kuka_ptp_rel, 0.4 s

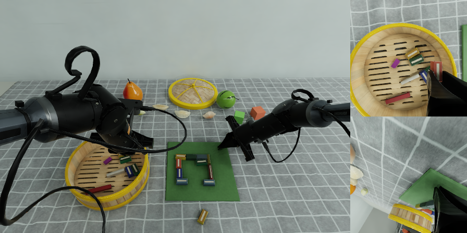R joints 6 117 -66 53 46 33, 382 -130 19, 10 60 -79, -89 -30 -34, 0. L joints -34 91 -62 15 50 -37, 311 147 100, 30 2 -95, -9 -100 -5, 15. Camera 4 27 507, 73 -1 -68, -1 -100 0

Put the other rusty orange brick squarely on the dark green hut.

L: PTP_REL {A1 -1.23, A2 4.82, A3 -7.49, A4 -7.24, A5 2.39, A6 18.94}
L: GRIP(9.2)
